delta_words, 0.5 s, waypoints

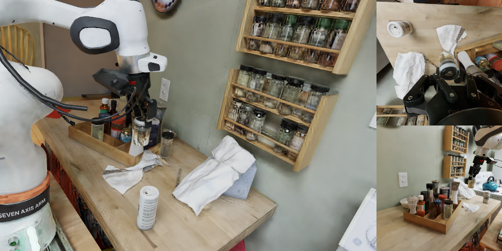R -91 291 693, 20 96 18, -67 0 74, 55. Camera 520, 7 37 92, 98 -18 0

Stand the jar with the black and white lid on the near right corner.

R right 132 down 2 near 166 cw 6 tipleft 1 close 40
